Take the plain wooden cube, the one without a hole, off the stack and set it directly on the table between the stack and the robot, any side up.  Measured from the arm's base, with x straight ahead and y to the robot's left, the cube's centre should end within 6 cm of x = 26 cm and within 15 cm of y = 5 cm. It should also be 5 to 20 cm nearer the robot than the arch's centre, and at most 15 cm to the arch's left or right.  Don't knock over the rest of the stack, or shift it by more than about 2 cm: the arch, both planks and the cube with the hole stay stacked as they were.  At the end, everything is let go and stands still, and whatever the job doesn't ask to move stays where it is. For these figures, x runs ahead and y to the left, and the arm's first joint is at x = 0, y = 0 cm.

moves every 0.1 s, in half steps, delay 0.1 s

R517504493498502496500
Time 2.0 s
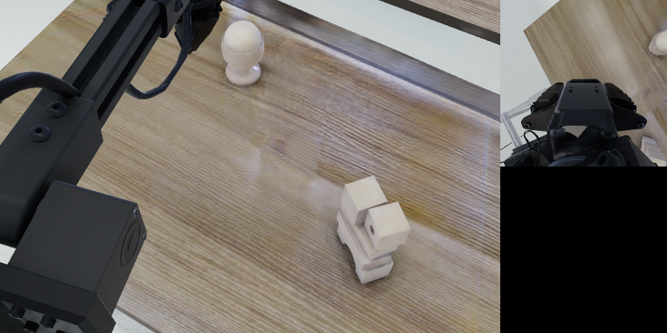C558 R477604346464593510417474451050

R533504487499502490500
R564512473495504484500
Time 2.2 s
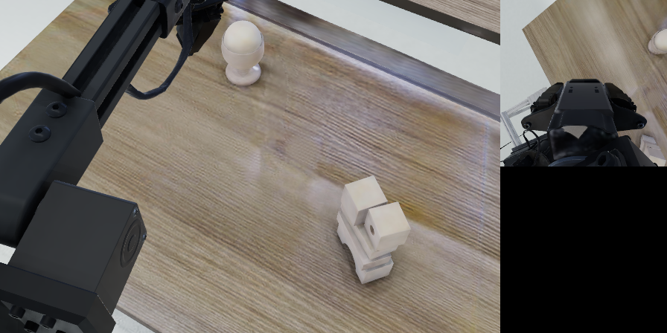C558 R478604345466594509416475452050

R593518461493506481500
R610522455494510477500
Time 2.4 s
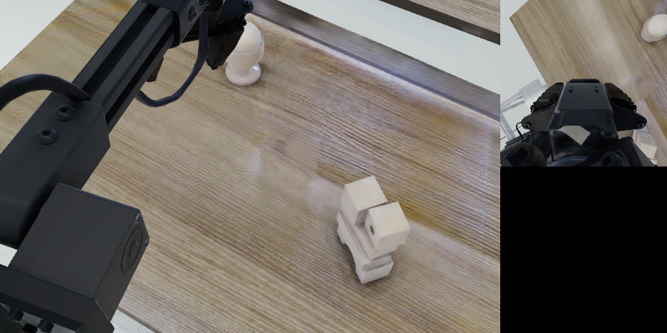C558 R485607342472596506415479453050

R616526451494512475500
R618532451494512475500
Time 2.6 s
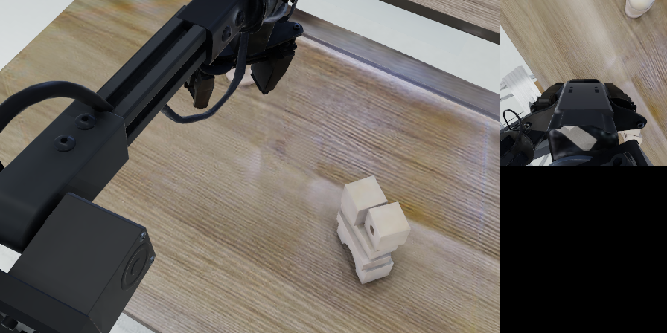C558 R496609337481598504412484456050

R616538451494512477500
R602546456496510480500
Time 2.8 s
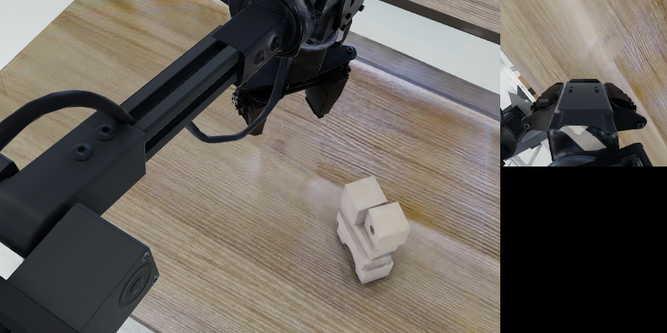C558 R508612333491600503409493459050

R592560459493510485500
R556556472495506492500
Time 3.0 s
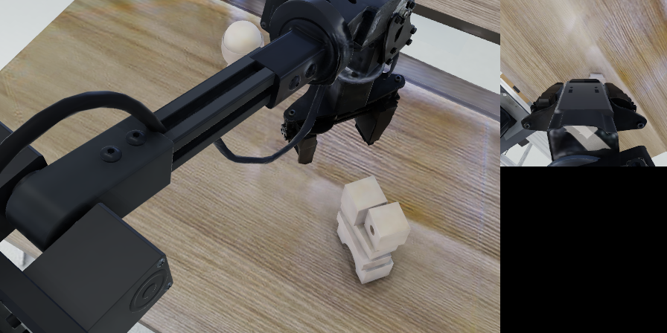C558 R518616329498600502408499462050

R529548484496504496500
R510526495
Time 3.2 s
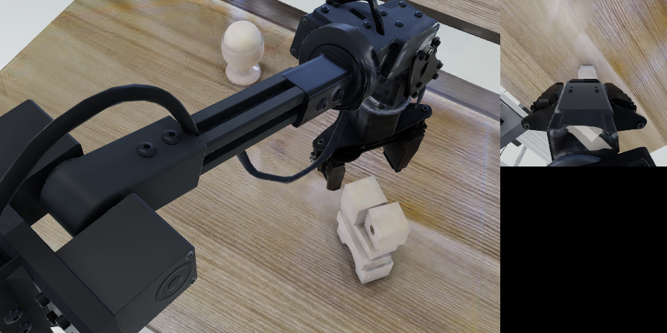C558 R523622326501600501407501464050

R504508498
R504500498
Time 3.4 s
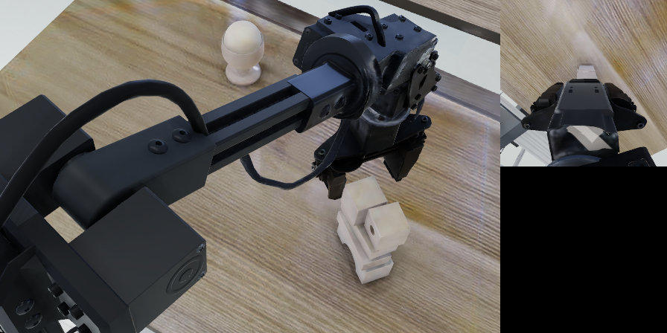C558 R523624326501600500406501465050

R504500500
R506500498
R504500500
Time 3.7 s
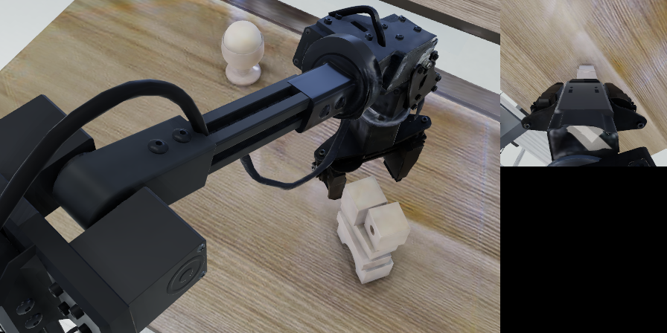C558 R523624326501600500407501464050

hold
hold
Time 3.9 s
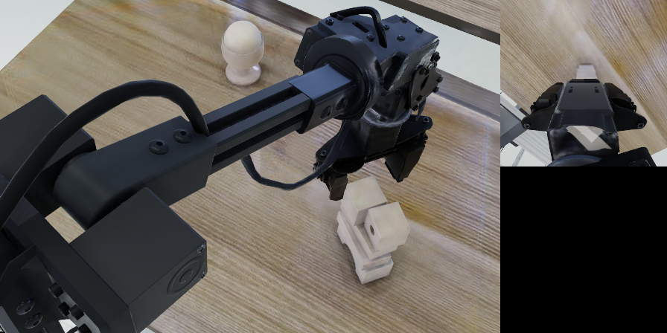C558 R523624326501600500407501464050

hold
R500514498
R500530496
R498540496
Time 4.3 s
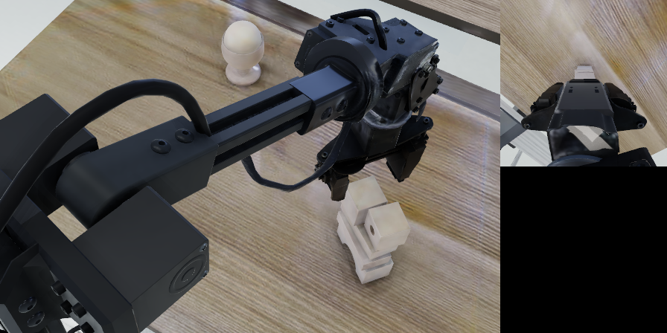C558 R524626326502600501407502464050

R496542498
R496532498
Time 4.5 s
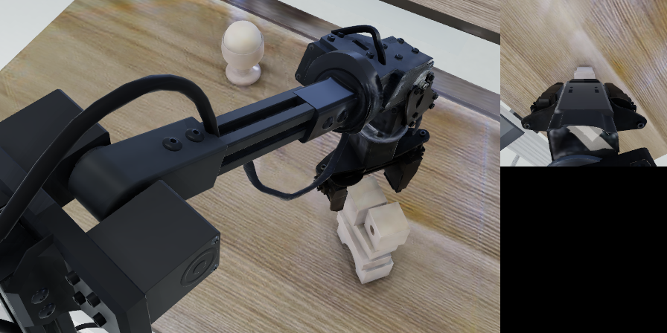C558 R524630326502600501407502464050

R498524498
R498512500500500502467
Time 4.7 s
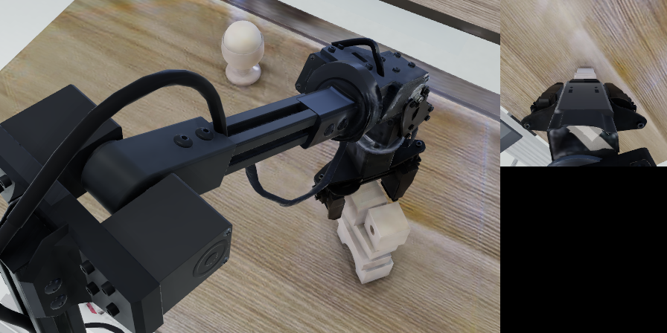C558 R524633326502600500407502464050

R496504500500500502467
R498500500500502502480
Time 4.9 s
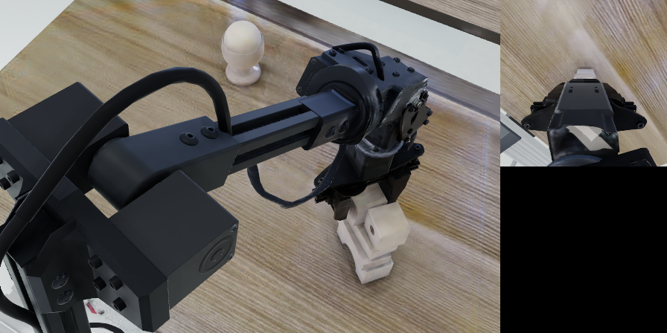C558 R524634326502600500407502464034

R498500500500500502489
R498500500500500500489
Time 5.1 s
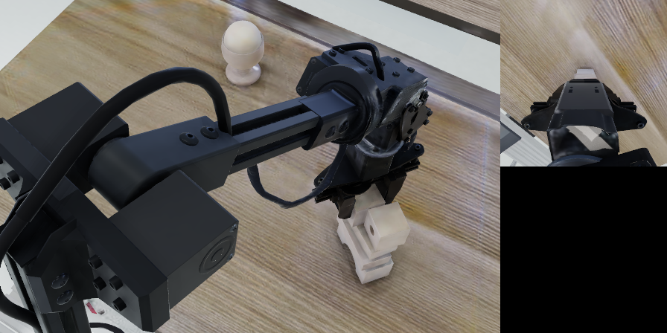C558 R524634326502600500407502464029

R498502500500502500489
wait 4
R498486504
R495472510
R492466521
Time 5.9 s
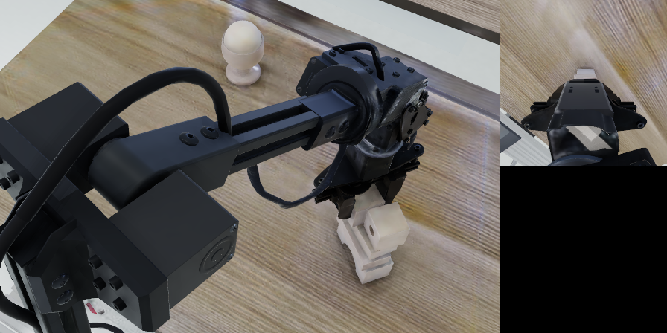C558 R523634325501600499407501464029

R494464530
R494476522
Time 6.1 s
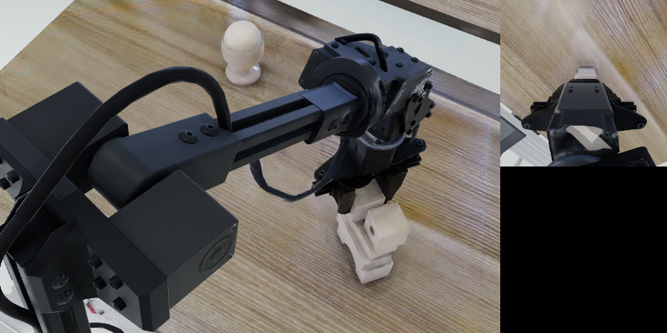C558 R523631326500600498406500466029

R495488512
R498492506
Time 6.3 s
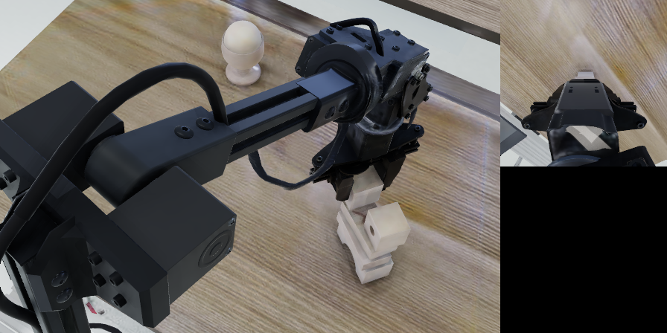C558 R523630328501600499406500465029

R498492506
R498492506
R498492506
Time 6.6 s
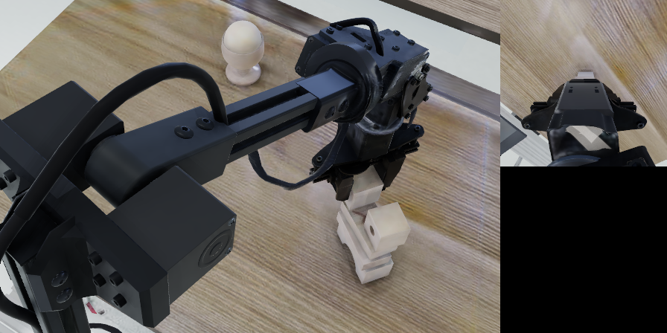C558 R523630328501600499406500465029

R498492504
R498494502
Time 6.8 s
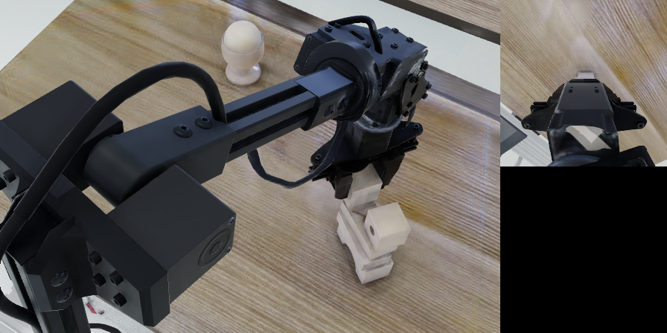C558 R523630329501600499406500465029

hold
hold
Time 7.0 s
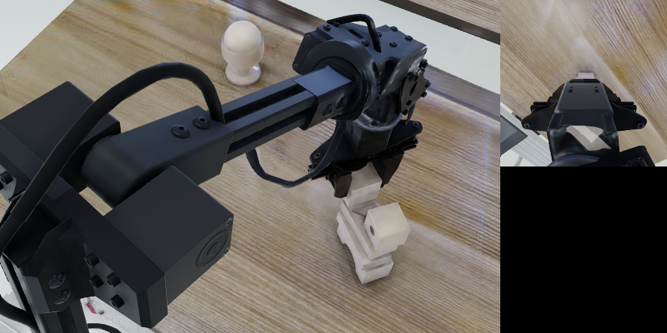C558 R523629329501600499406500465029

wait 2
R487500489
R474500476
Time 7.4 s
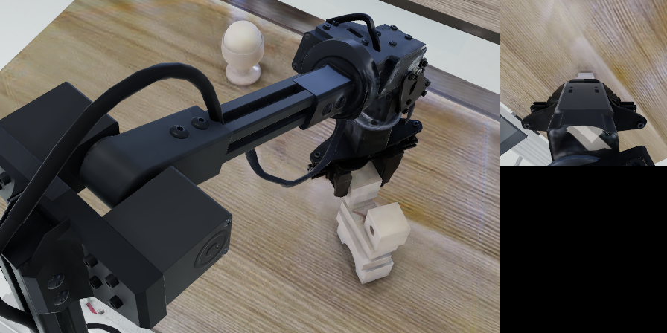C558 R522629329501600499406501465029

R447502456
R427504440
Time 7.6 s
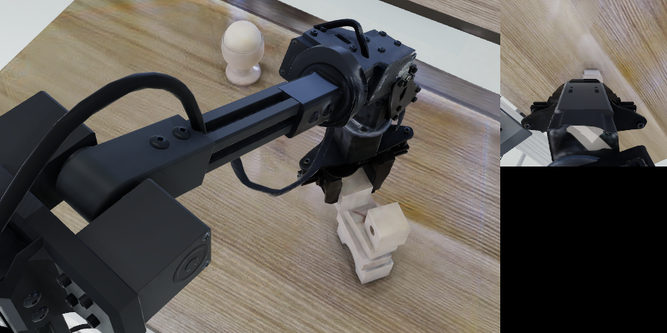C558 R519629325500600499406500465029

R427532440
R434560447
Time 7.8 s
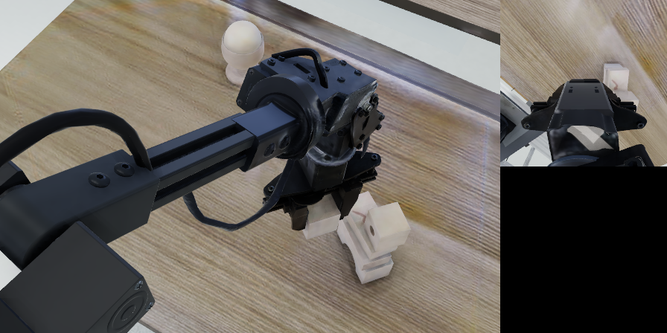C558 R511630319500600499406500465029

R459578467
R483580487
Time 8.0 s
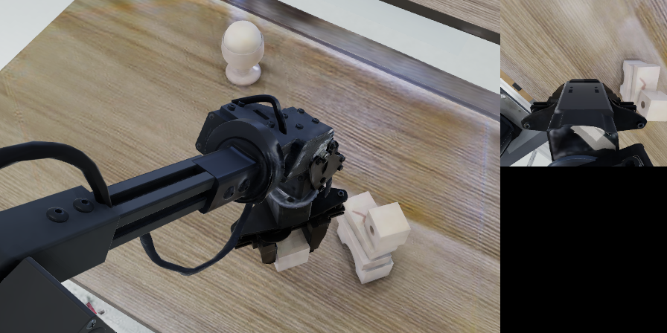C558 R506637314502600500406502465029

R494564494
R493554491494498506490
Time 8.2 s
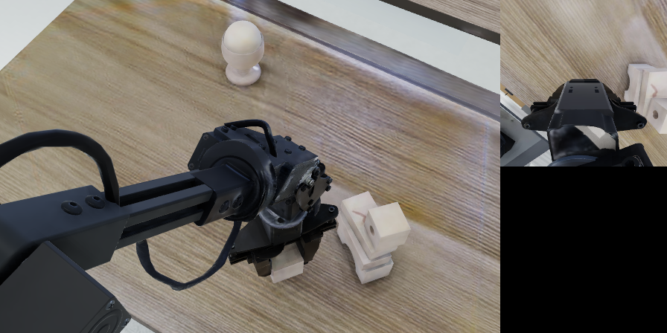C558 R505643314504600502407504465029

R494536496
R494526496
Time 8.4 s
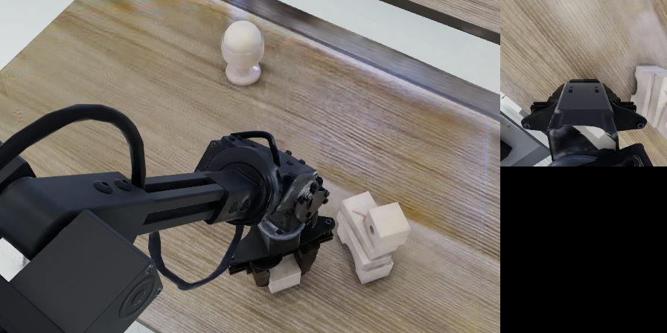C558 R505647314503600500406503465029

R496516496
R496510496
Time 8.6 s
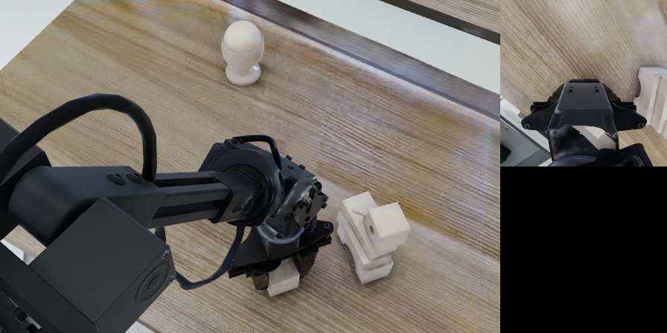C558 R505648314503600500406502465029

R496508498
R496508496
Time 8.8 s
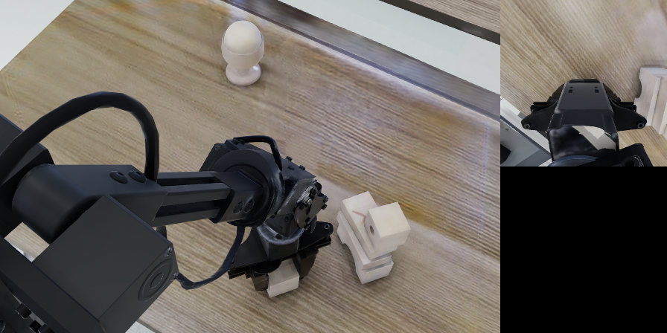C558 R505648314503600500406502465029

R496508498
R496508498
R496506496
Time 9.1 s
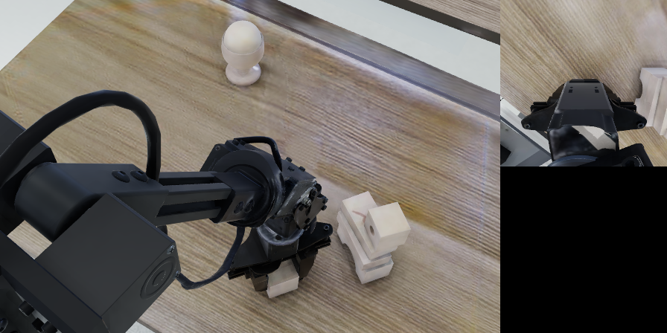C558 R505649314502600500406502465029

hold
hold
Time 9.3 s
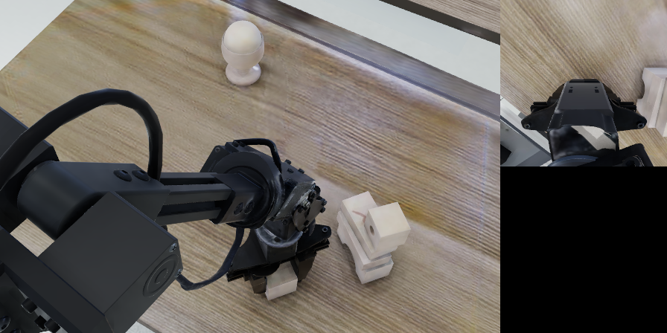C558 R504649313502600499406502465029

hold
R500500500500500500514
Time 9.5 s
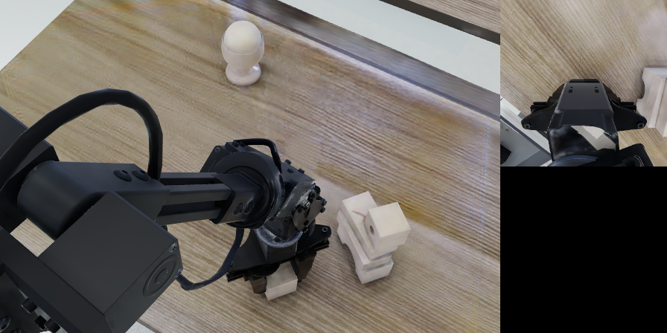C558 R504649313502600499407502464029

R500500500500500500514
R500500500500500500510
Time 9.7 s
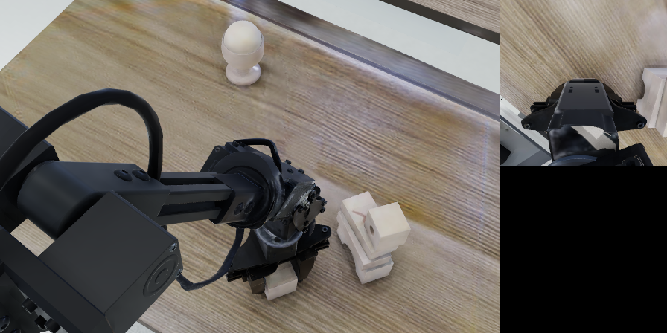C558 R504649313502600499407502464036

hold
hold
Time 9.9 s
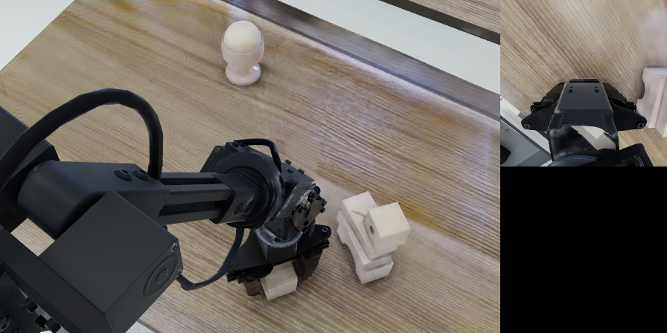C558 R504649313502600499407502464041

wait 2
R500484500500500500509
R500468500500500500509
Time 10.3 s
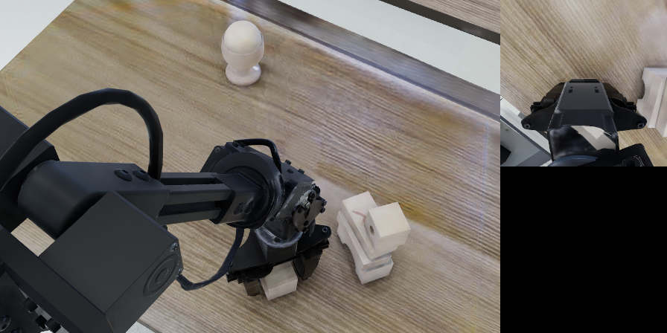C558 R504649313502600499407501464043

R502442502502500500505
R504420504
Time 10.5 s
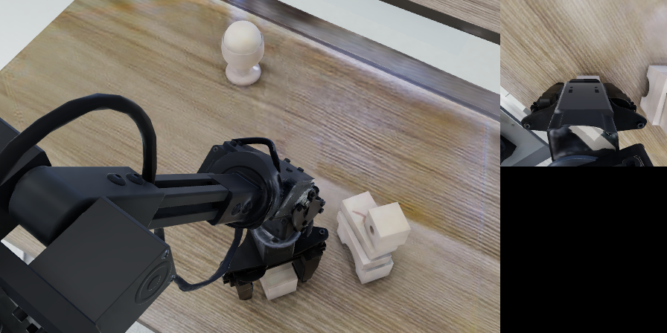C558 R503647312499600497407498464049

R507428507504500494500
R507444507504502494500
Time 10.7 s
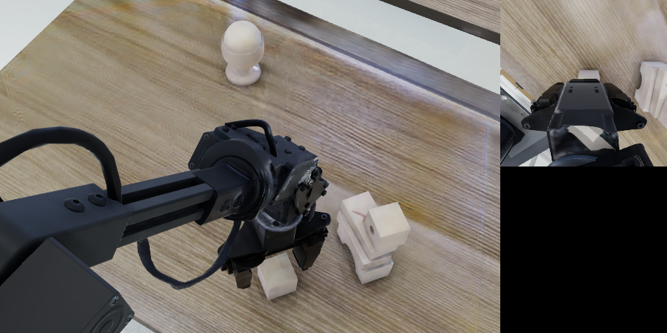C558 R503640313499600497407498464049

R506468502
R506484502
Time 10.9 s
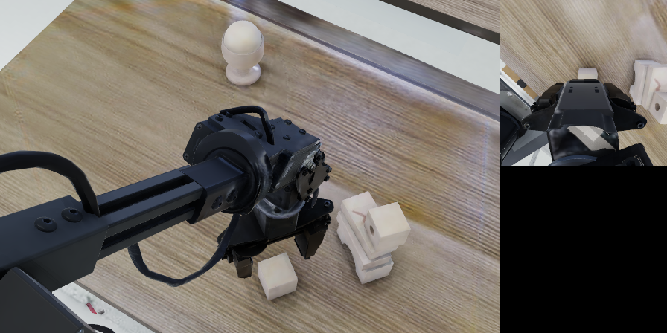C558 R503636313499600498407499464049

R504492500
R504492500
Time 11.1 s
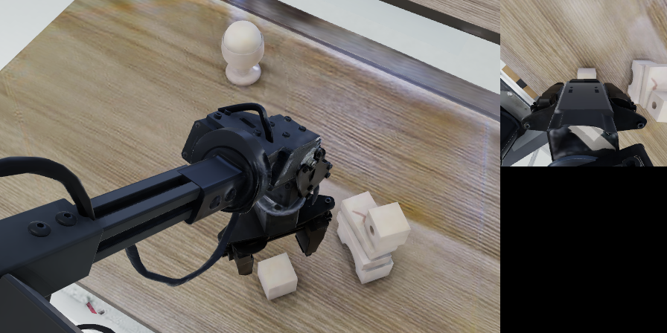C558 R503635313500600498407499464049

R504492500
R504492500
R504494500
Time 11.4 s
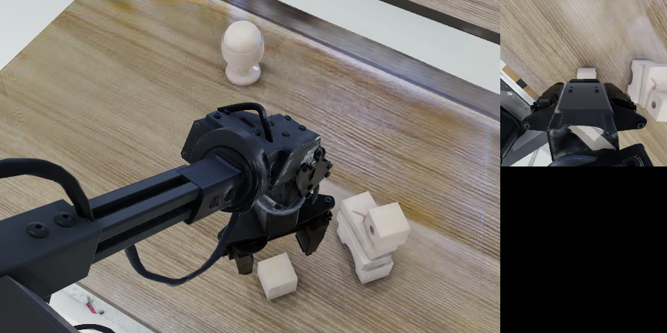C558 R503635313500600499407499464049

R502496500
hold
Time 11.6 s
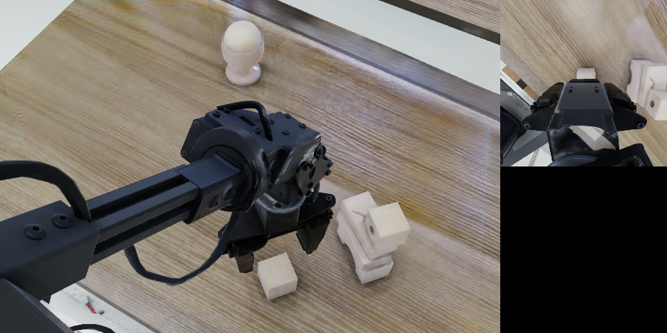C558 R504635313500600499407500464049

hold
hold
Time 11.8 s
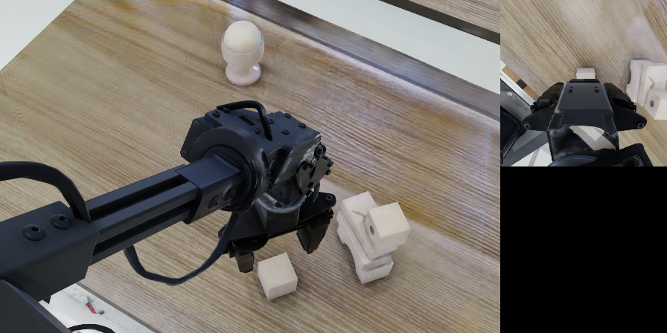C558 R504634313500600499407500464049

hold
hold
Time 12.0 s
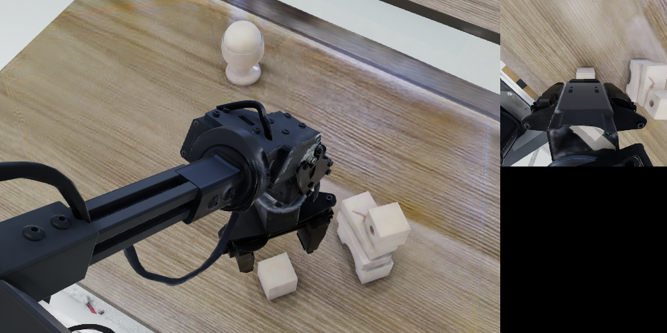C558 R504634313500600499407500464049

hold
hold
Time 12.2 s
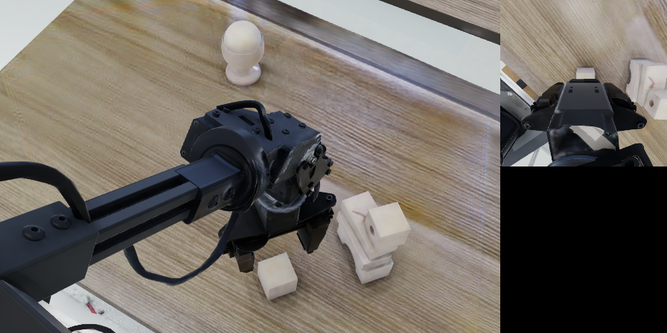C558 R504634313500600499407500464049

hold
hold
